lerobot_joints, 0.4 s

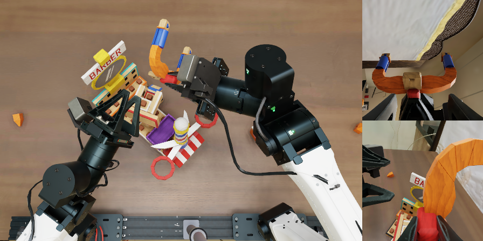R joints 26 69 72 -25 -40 -28, 273 7 369, 37 88 -30, 92 -31 22, 19. L joints -34 36 20 33 -2 -102, 244 90 347, 81 -51 29, -12 34 93, 47. Camera 32 -2 896, 29 -1 -96, 0 -100 1
{"right_j1.pos": 26.1, "right_j2.pos": 68.9, "right_j3.pos": 71.5, "right_j4.pos": -24.7, "right_j5.pos": -39.5, "right_j6.pos": -27.7, "right_grip.pos": 19, "left_j1.pos": -33.5, "left_j2.pos": 35.8, "left_j3.pos": 20.1, "left_j4.pos": 32.8, "left_j5.pos": -1.7, "left_j6.pos": -102.2, "left_grip.pos": 49}

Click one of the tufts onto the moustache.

{"right_j1.pos": 25.9, "right_j2.pos": 68.8, "right_j3.pos": 71.8, "right_j4.pos": -24.5, "right_j5.pos": -40.1, "right_j6.pos": -28.1, "right_grip.pos": 0, "left_j1.pos": -7.7, "left_j2.pos": 29.4, "left_j3.pos": 21.5, "left_j4.pos": 10.0, "left_j5.pos": 28.5, "left_j6.pos": -95.1, "left_grip.pos": 50}
